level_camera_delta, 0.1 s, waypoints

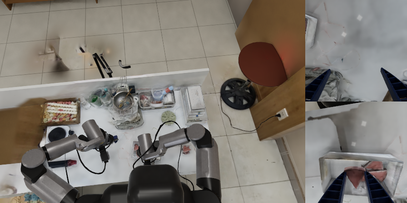R -25 1272 186, 0 100 0, -100 0 2, 34. L -273 1210 235, 0 100 0, -95 0 -33, 102. Camera 1347, 0 92 39, 100 0 0

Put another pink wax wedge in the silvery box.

R500542500500499500489 L500499499500501500499
